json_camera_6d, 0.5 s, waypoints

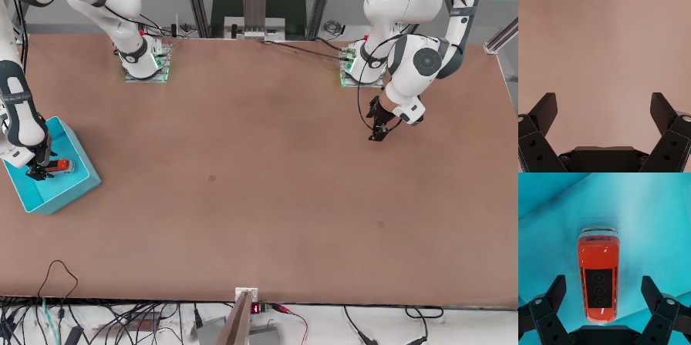R -817 -24 1038, 0 33 94, 13 93 -33, 87. L 409 -163 968, -1 31 95, -3 95 -31, 87. Camera 1031, 1 -32 -95
{"right": {"position": [-0.817, -0.024, 1.038], "rotation": [0.991, -0.126, 0.040, 0.132, 0.935, -0.329], "gripper": 0.087}, "left": {"position": [0.409, -0.163, 0.968], "rotation": [1.000, 0.029, -0.002, -0.028, 0.949, -0.315], "gripper": 0.087}}

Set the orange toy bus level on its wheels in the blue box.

{"right": {"position": [-0.799, -0.075, 0.901], "rotation": [0.991, -0.123, 0.049, 0.133, 0.940, -0.315], "gripper": 0.088}, "left": {"position": [0.409, -0.163, 0.968], "rotation": [1.000, 0.029, -0.002, -0.028, 0.949, -0.314], "gripper": 0.087}}
